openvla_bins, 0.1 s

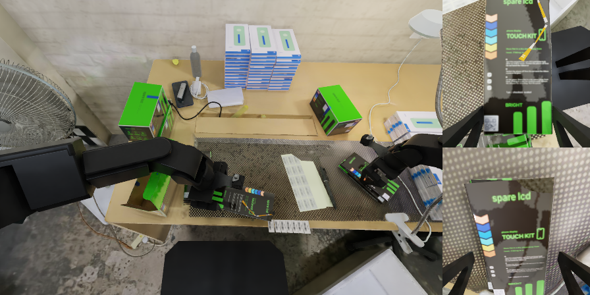R 503 83 654, -2 47 88, 81 -51 29, 99. L -2 127 544, 43 54 72, -25 84 -48, 78. Base. Camera 647, 1 -50 -87

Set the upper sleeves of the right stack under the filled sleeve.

130 129 129 128 129 128 255 128 128 128 128 128 128 153 128 128 128
